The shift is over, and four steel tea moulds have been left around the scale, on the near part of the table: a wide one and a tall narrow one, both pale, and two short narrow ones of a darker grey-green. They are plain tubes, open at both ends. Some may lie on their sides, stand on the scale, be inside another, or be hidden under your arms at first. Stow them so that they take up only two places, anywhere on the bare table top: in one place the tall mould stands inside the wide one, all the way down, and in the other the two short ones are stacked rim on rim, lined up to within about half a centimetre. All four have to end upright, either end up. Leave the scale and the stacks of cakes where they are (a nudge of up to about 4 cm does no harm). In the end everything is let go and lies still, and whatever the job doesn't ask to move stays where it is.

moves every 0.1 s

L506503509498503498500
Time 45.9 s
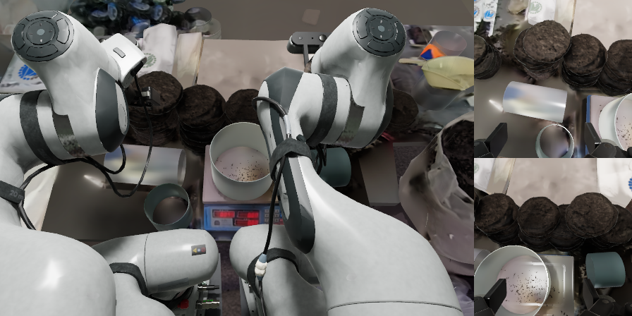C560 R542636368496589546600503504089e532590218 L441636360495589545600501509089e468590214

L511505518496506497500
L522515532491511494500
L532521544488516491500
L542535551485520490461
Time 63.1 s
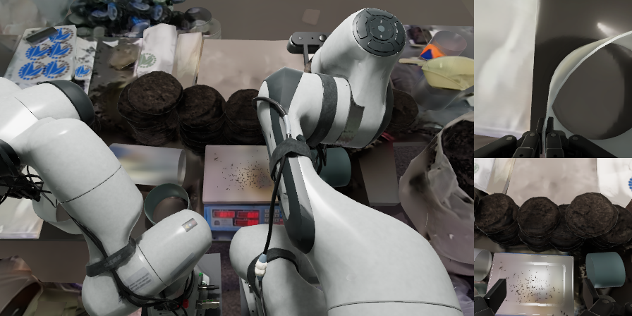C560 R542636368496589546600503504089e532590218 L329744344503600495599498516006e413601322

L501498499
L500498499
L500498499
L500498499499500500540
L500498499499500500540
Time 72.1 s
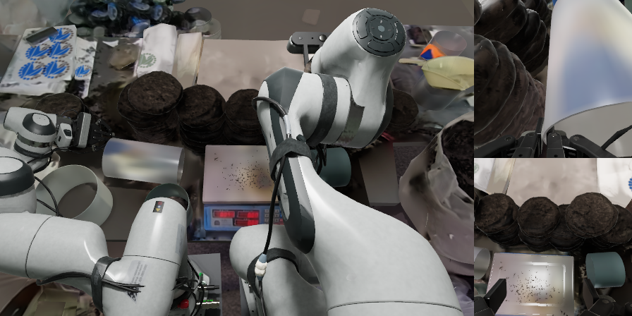C560 R542636368496589546600503504089e532590218 L388741409571567522487542410008e385639298

L497423493501499533492
L503418488500499535492
L511421484500499535492
L516424482499499536492
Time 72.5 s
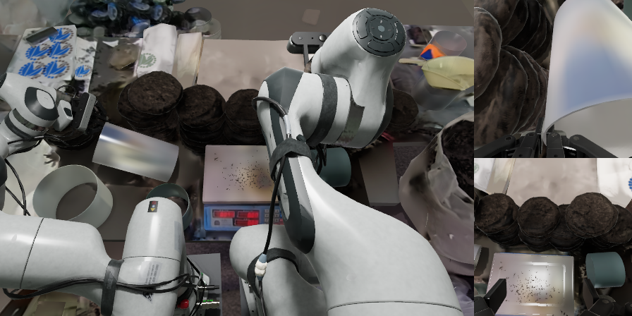C560 R542636368496589546600503504089e532590218 L388719411545586525474539412007e391612290

L519430482500498536492
L520434483500498536492
L517442485500497533492
L513449487500497531493e590423502
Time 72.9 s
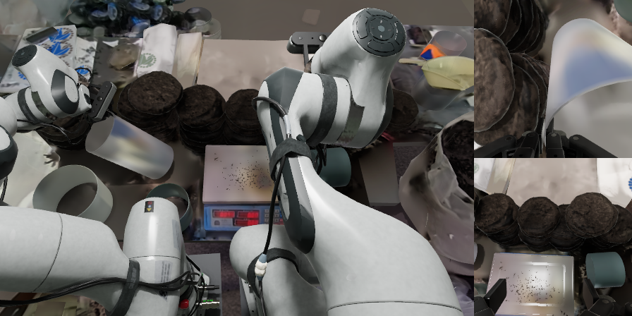C560 R542636368496589546600503504089e532590218 L397703408518595525462530412007e407587288

L506458490501497526493e581440504
L500463495502497523493
L494471499502497516493
L490476504503497511493
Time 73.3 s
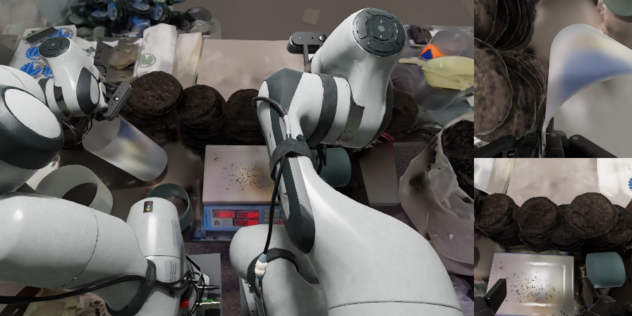C560 R542636368496589546600503504089e532590218 L401697404500597523458521412006e424575289

L488479508504497507493
L488480512505498504493
L488480514505498504493
L489479515505498504493
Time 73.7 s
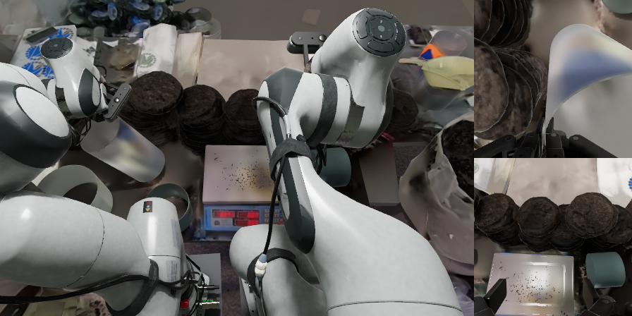C560 R542636368496589546600503504089e532590218 L400697403498597524458521412006e426574289

L491480514504499503493
L493484510502499503493
L496489506
L498495502
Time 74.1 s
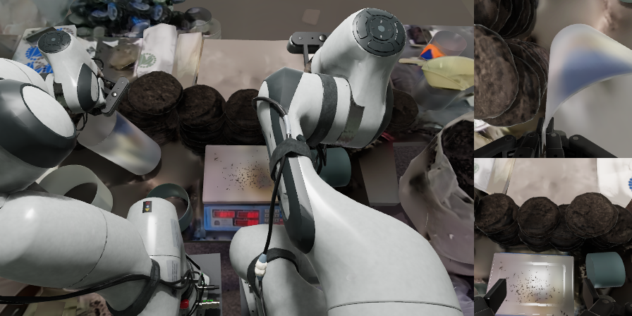C560 R542636368496589546600503504089e532590218 L398692407494596527458523412006e428573289

hold
L501502498
L501503498
L502503498
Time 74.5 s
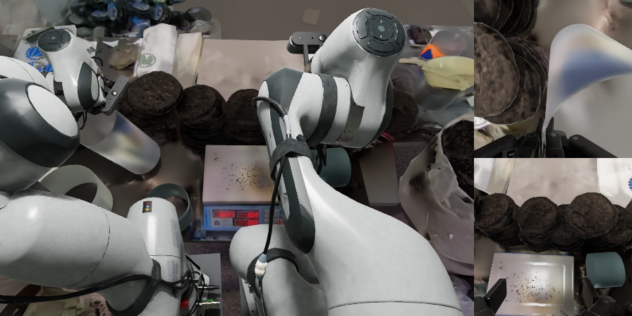C560 R542636368496589546600503504089e532590218 L398691407494596527459522412006e429572289

L501503498
L501503499
L501502500
L501502500
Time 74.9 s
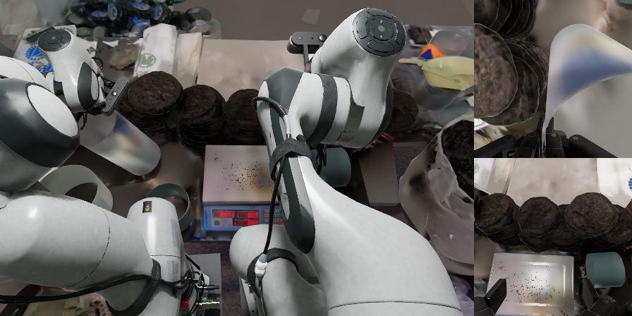C560 R542636368496589546600503504089e532590218 L398692406494596526459522412006e429572289

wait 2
L498496492497499499493
L495490484494497498493
L489479471488495498493
L483469462484494499493
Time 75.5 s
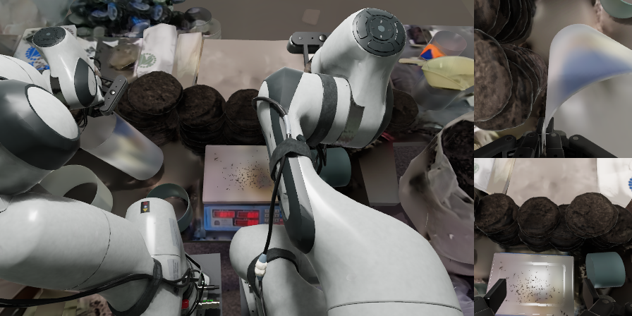C560 R542636368496589546600503504089e532590218 L399691401498598519464517408006e430572288

L477460456479492501493
L476456452476490503493
L478456455474489504493
L480456459474488504493
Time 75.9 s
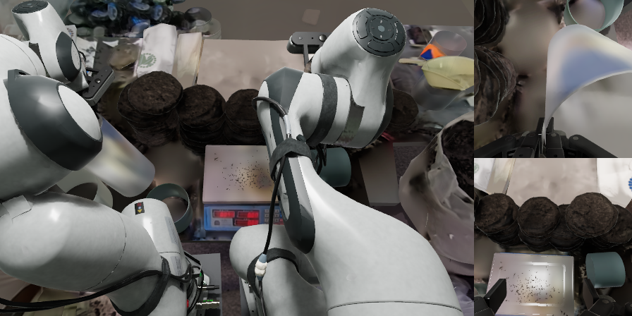C560 R542636368496589546600503504089e532590218 L394682389499600498472498404006e437569287

L482459466474486505493
L480463472474485507493
L476469478474484509493
L474476483475482510493
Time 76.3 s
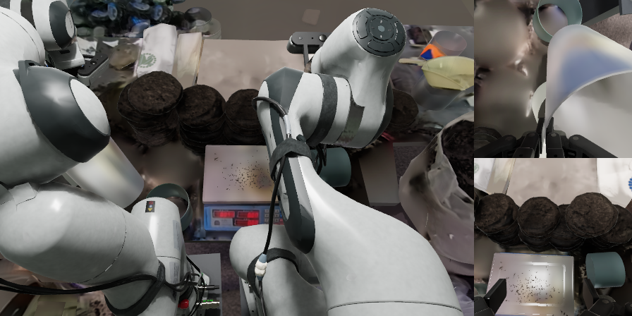C560 R542636368496589546600503504089e532590218 L391668378492594468490467406006e437570292

L464486487480480512493
L454495488485478514493
L440502484494478517493
L430504479500478519493
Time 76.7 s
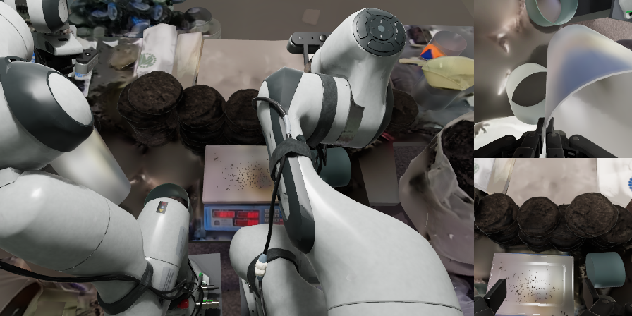C560 R542636368496589546600503504089e532590218 L381664375487588455517457411006e429574297

L424503473507480519493
L422501471512482520493
L426500471515485519493e520485480
L432498467515487518493e528482480
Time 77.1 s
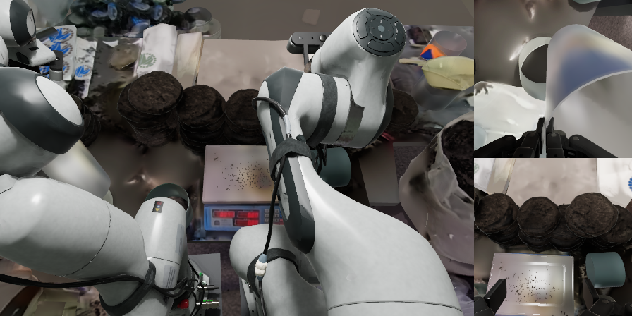C560 R542636368496589546600503504089e532590218 L362665373482591464538473412006e428574294

L446498467512490516493
L460498470510491513493
L474500475507493510493
L482502479505495507493
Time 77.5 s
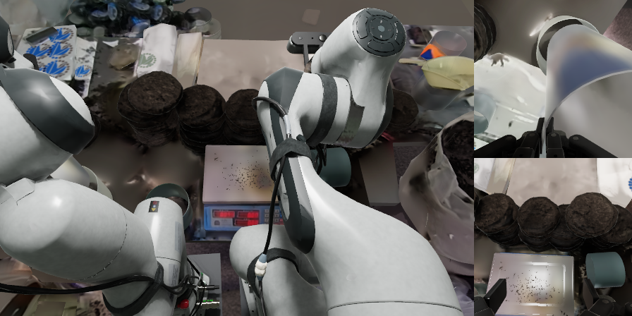C560 R542636368496589546600503504089e532590218 L347663368472593475550492414006e434571290

L489503483503497504493
L493503486501498503493
L495503487
L495502488
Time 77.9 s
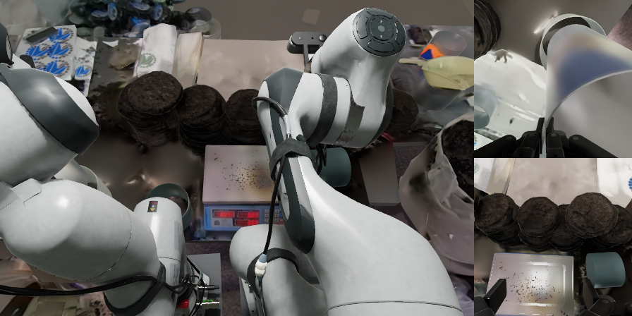C560 R542636368496589546600503504089e532590218 L346664367471593477552495415006e435570289

L495502488
L495502488
L495502489
L496501491
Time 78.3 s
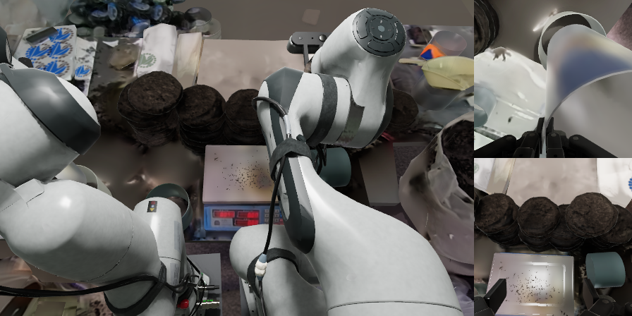C560 R542636368496589546600503504089e532590218 L345664365471593477553495415006e436569289

L498500495
L499499498
hold
hold
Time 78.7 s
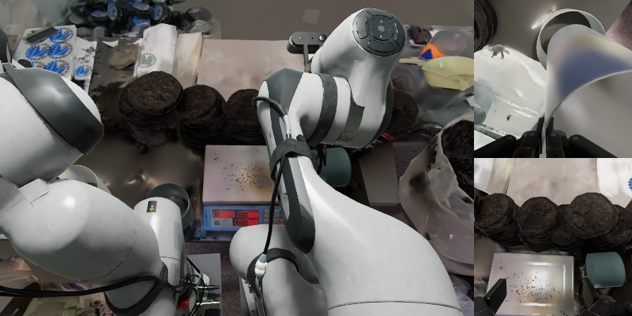C560 R542636368496589546600503504089e532590218 L345664363470592476553495415006e437569289

hold
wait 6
L499505501
L499510501
L499517502
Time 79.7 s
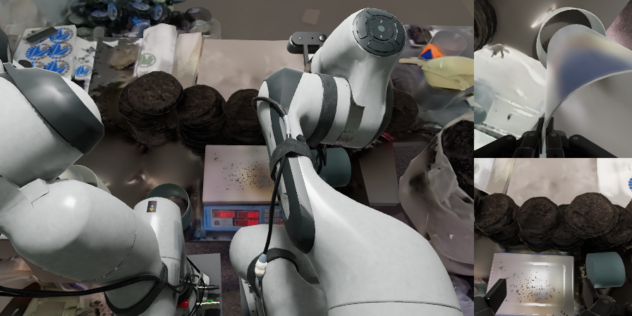C560 R542636368496589546600503504089e532590218 L344664363469592476552495415006e437569289

L499523502501499498493
L499530503
L498536503502498498493
L497545504502497499493
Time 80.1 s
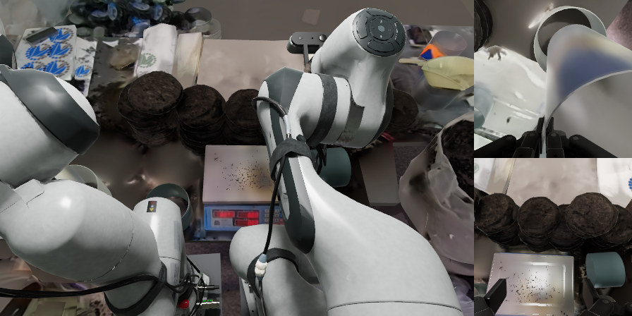C560 R542636368496589546600503504089e532590218 L344671362469592476551494414006e435570289

L498551505502497499493
L500562507502497498493
L502570508502497498493
L502572508502497498493
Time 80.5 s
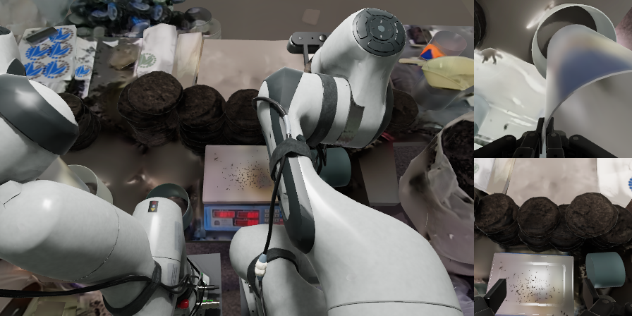C560 R542636368496589546600503504089e532590218 L343683362468592476551495414006e429572289

L503571508502497498493
L503559508502497498493e469521513
L503547508502497498493e476518513
L502532507501497499493
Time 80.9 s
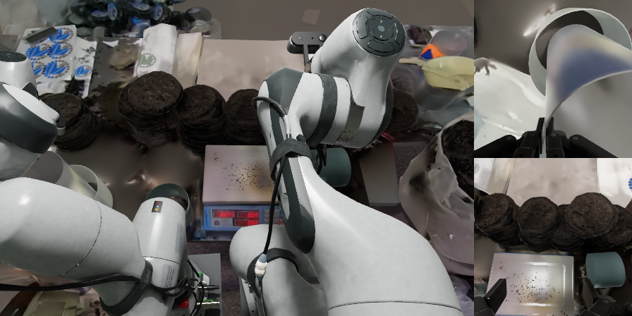C560 R542636368496589546600503504089e532590218 L344702362471593477550495414006e419578291

L502522507500497500493
L502516507500497501493
L501514507501497501493
L501515507501497500493
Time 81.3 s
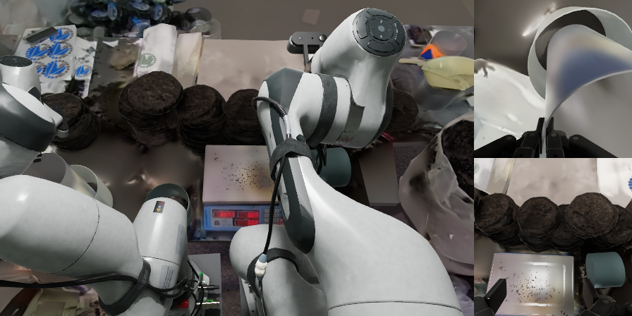C560 R542636368496589546600503504089e532590218 L344705362470592476550495414006e418579292

L502516506501497500493
L502516506501497499493
L503516506501496499493
L503514507501496499493
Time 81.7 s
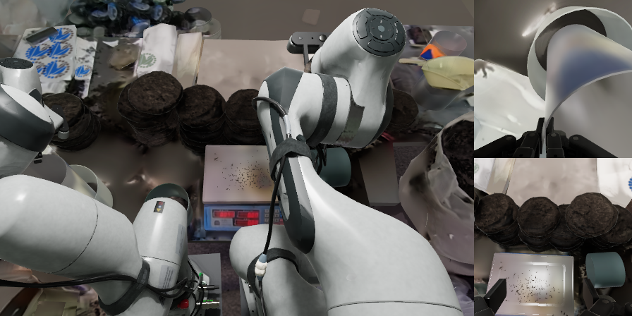C560 R542636368496589546600503504089e532590218 L344707362470592476550494414006e417580292

L502513507501497500493
L502511507501497500493
L502510507501497500493
L502510507501497500493
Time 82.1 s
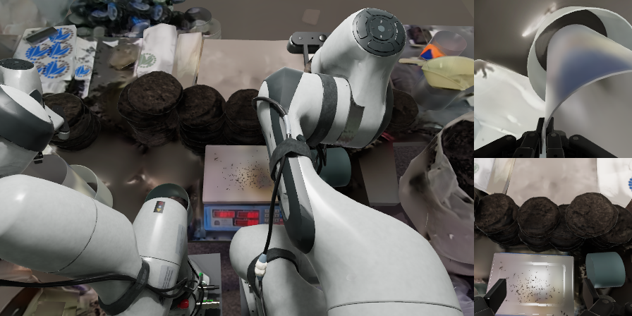C560 R542636368496589546600503504089e532590218 L344707362470592476551495414006e417580293

L502510507501497499493
L502509506
L501507505
L500504502
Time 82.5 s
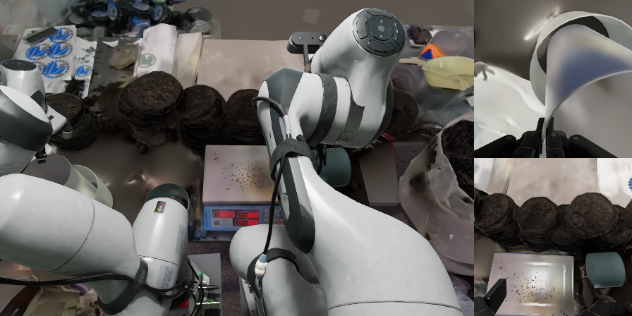C560 R542636368496589546600503504089e532590218 L344709364471593477552495415006e415582294

hold
L500500498
L501500498
L501500498
L501500498
L501500498
L501500498
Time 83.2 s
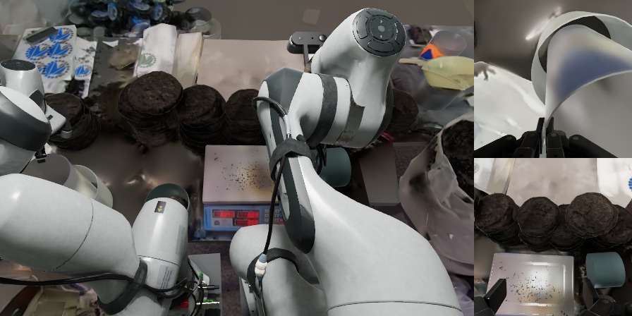C560 R542636368496589546600503504089e532590218 L344710364471593477552495415006e415582294

L501500498
hold
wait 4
R506503492500497503500 L501500500500500500540
R513506484501494505500 L501500500500500500540
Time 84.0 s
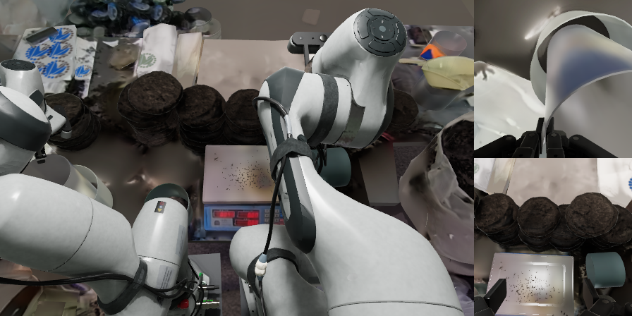C560 R543636367495589546600503505089e533591217 L344710364471593476553495415014e415582294

R524511472502488510500 L501500500500500500540
R532515461503483513500 L501500501501500500529
R540520452505478515461 L503489502501500500515
R544523449506476516461 L505478503
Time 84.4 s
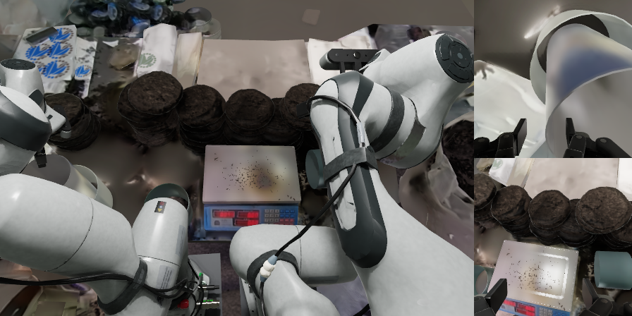C560 R554640359476586544596516521079e538595214 L344709364471593476553495415049e415582294

R548528453507474515462 L506459504
R550531458507473514480 L509443503
R554534469506471512500 L508439499
R557537479504470510500 L506441496
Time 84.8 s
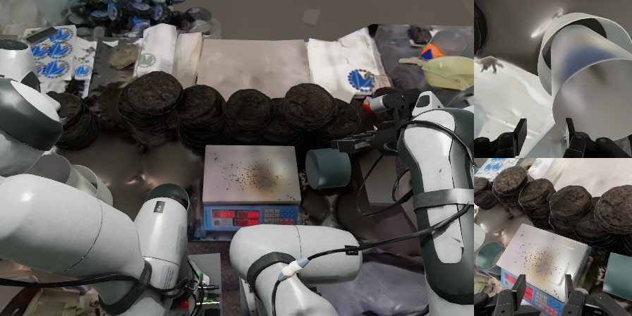C560 R571650345452576543584527547050e548602211 L345695367470592476553496416049e421577293

R559545492502470508500 L505456493
R561552502499470506500 L505470493
R560558510498470503500 L505485494
R559561514497470501500 L505495495501501497500
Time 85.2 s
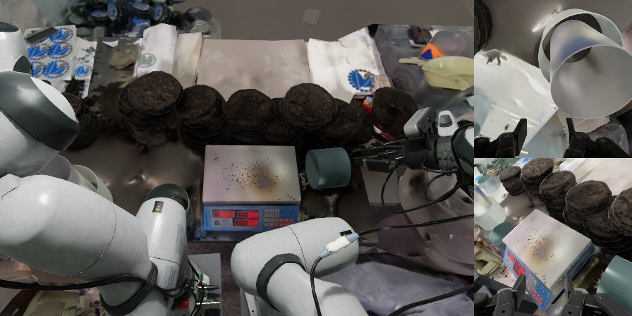C560 R588666345435569530565531569050e571601222 L345684366468592476553496416049e427574292

R556562518497471499500 L505500496501501496500
R553562520497472499500 L505501496501501496500
R548563523496473499500 L505501496501501497500
R545564526496474499500 L505501496501501497500
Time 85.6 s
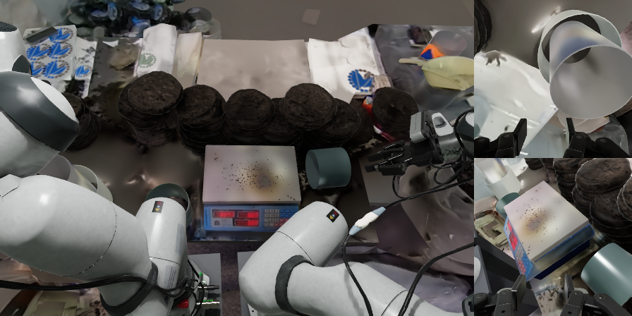C560 R602684351430570513548532582050e592602242 L345684366469592476553496415049e427574291

R541567529496475499500 L504501497
R538568533497475500500 L503500497
R533571536496476501500 L502500498
R529575538496476501500
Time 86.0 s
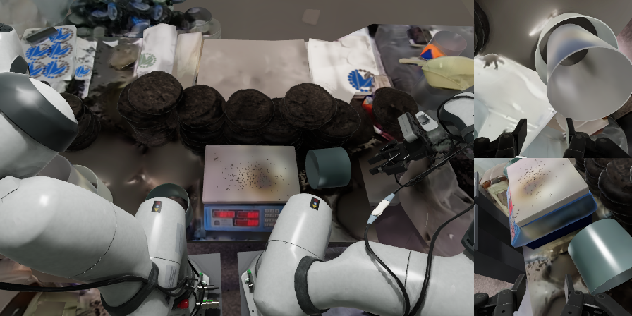C560 R616707360434574489525536590050e606613270 L346685365471593476553495415049e427573291

R524578539494476501500
R520579539492475500500
R513569532490476499500
R508559527489477497500
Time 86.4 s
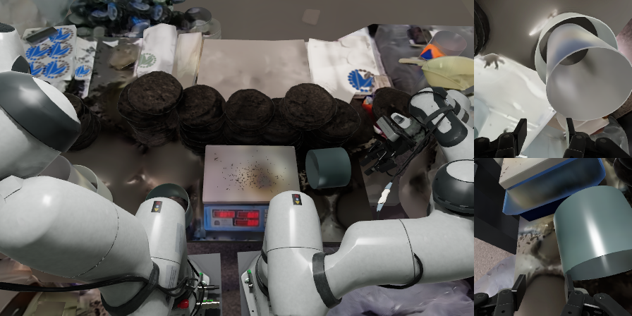C560 R621730369442574466504544590050e611630295 L346684365470593476552495415049e428573291

R503542517490481497500
R501528509491484497500
R497516500494491502500
R495510495496497506500
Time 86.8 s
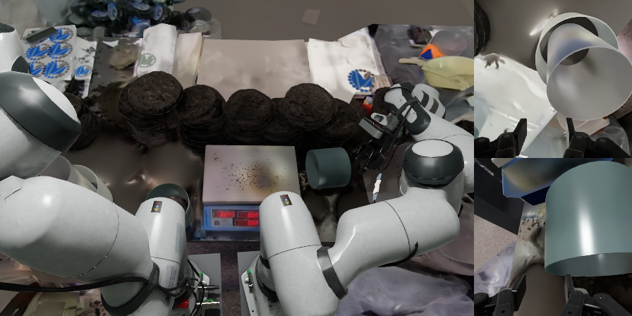C560 R620739373450572452493552585050e607638310 L346685365470593477552495415049e428573291

R493509492498502509500
R491510491499504510500
R486511493500505512500
R481510495500506513500
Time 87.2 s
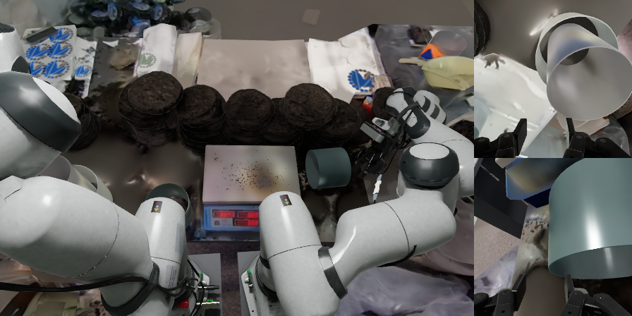C560 R620742370445568451492554584050e607642311 L346685365470593477552495415049e428573291

R478509497501506514500
R478507497501506514500
R478506497501506514500e500514499
R478505497501507514500e500513500
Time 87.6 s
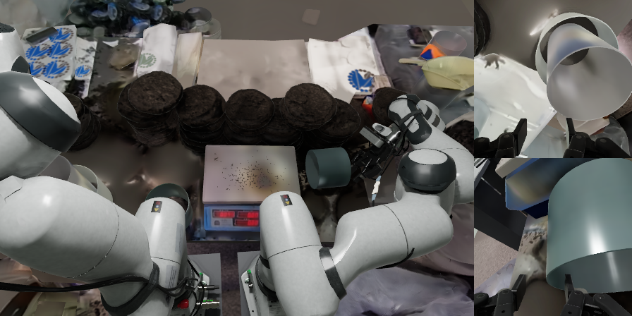C560 R616745368436562454492553584050e608647309 L346685365470593477552495415049e428573291

R481505498501506513500
R483504500501505511500
R484503502501504510500
R484502502501503509500
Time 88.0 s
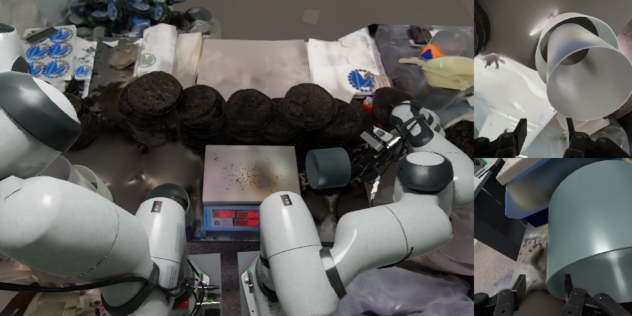C560 R613746366430557457492553584050e608649309 L346685365470593477552495415049e428573291

R486500502501502508500
R489499503501502506500e498504504
R490497503501501506500e498502504
R492497503501501505500
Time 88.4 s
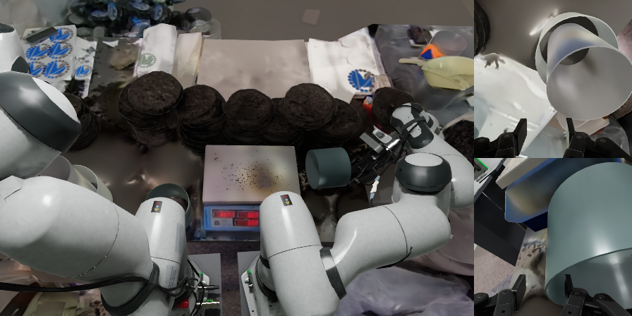C560 R612747366428555458492553584050e608650309 L346685365470593477552495415049e428573291

R493497504501500504500
R493496505501500503500
R494497504
R496498502
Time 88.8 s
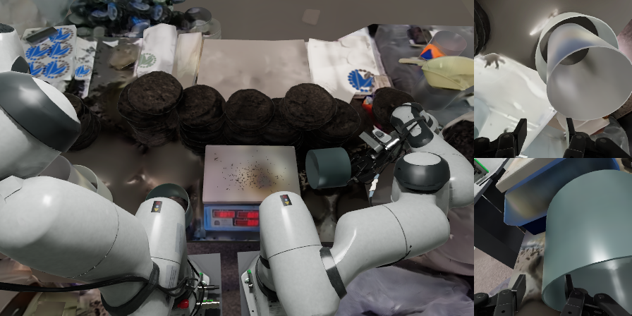C560 R610747367426554459491552585050e608650309 L346685365470593477552495415049e428573291

R499498499
R500499498
hold
hold
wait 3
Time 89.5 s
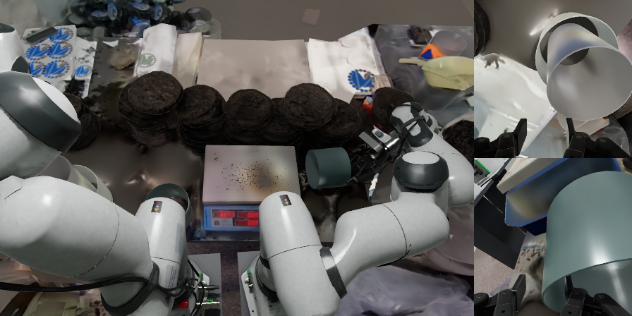C560 R610746367426553459490552585050e608650310 L346685365470593477552495415049e428573291

R500499500500500500460
R500499500500500500460
R500499499500500500460
R500500499500500500470
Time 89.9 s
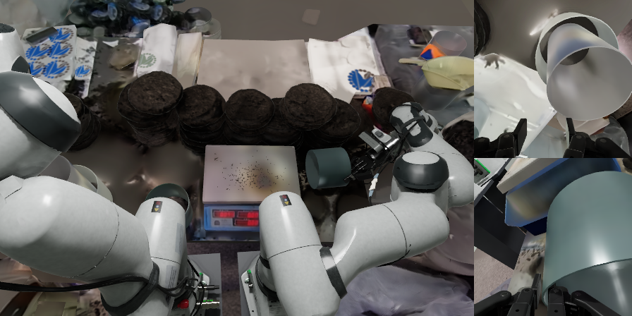C560 R610746367426553459490552585010e608650310 L346685365470593477552495415049e428573291

R499500499500500500487
R499500499500500500492e499493503
R499500500500500500492e499493504
R500500500500499500492
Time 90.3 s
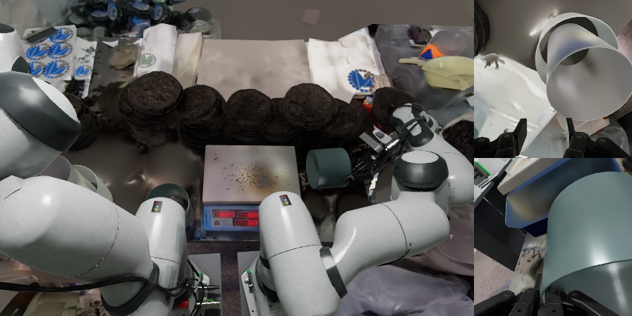C560 R610746366425552460491552585007e608649310 L346685365470593477552495415049e428573291

R501498501501499497492
R501496502501499494492
R502491502501499489492
R503486501502500485492
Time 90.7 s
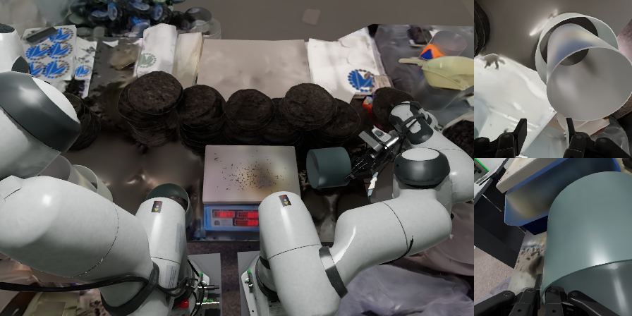C560 R610746368428556459492552585007e608645310 L346685365470593477552495415049e428573291

R504478499502500477492
R505472495502500471492
R503466491502499466492
R501462488503498463492
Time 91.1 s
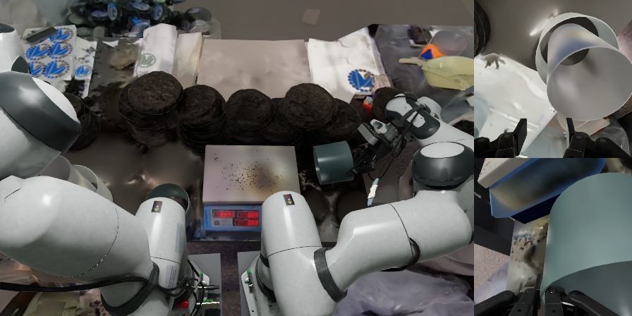C560 R613740371443574463507550587007e608628303 L346685365470593477552495415049e428573291

R497463486503497462492
R495463485503497462492
R494468486502497466492
R495472488502498469492
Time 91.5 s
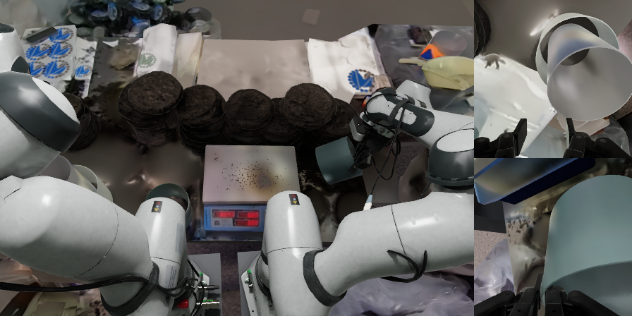C560 R612731369472589464523543588007e602607296 L346685365470593477552495415049e428573291

R498478492502498474492
R502483496503498478492
R505487499503498485492e487479489
R506490501504499490492e494489489
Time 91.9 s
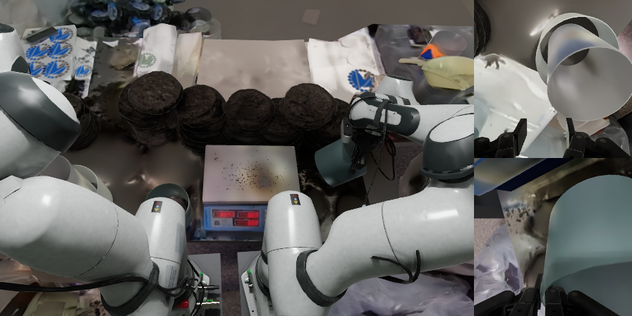C560 R610728366488592463528539588007e596596295 L346685365470593477552495415049e428573291

R507492504504499494492
R508494506504500495492
R509494508504499495492
R508494509504499495492
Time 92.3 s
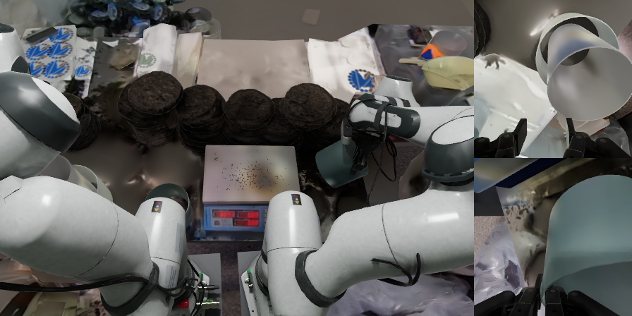C560 R611727365491593464529537588007e596595293 L346685365470593477552495415049e428573291

R505494509503499497492
R502496505
R501498502
hold
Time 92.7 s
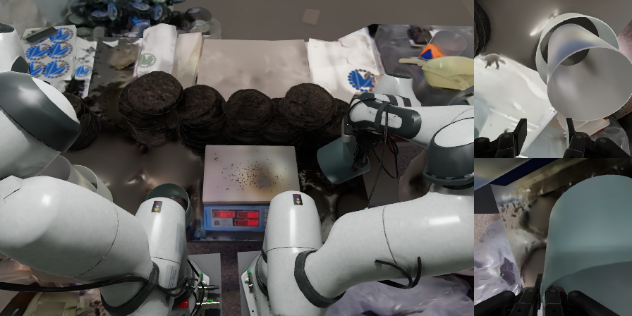C560 R612726367493594466529535589007e596595292 L346685365470593477552495415049e428573291

hold
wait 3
R499493497503496501492
R498485494505492502492
R495473490509485503492
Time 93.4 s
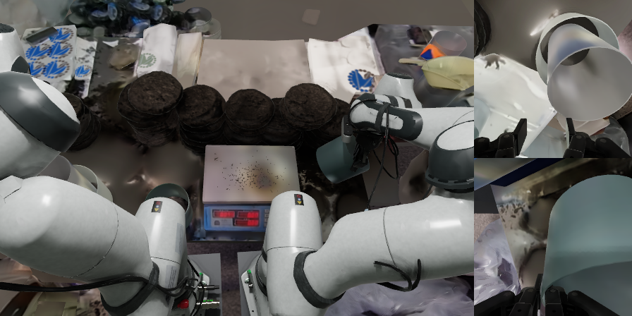C560 R611724367493595469526532591007e595594289 L346685365470593477552496415049e428573291

R494463486511479503492
R491456485514474502492
R487454486515471502492
R481457491516469502492e467472447
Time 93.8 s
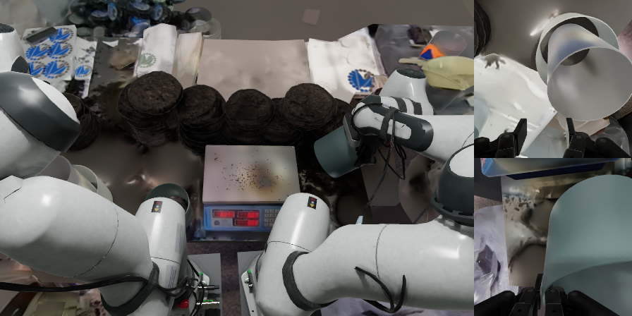C560 R609712366497598482501518598007e589586276 L346685365470593477552496415049e428573291

R476462497517469503492e475484446
R470468508518468503492
R466471517519468504492
R460473526521468503492
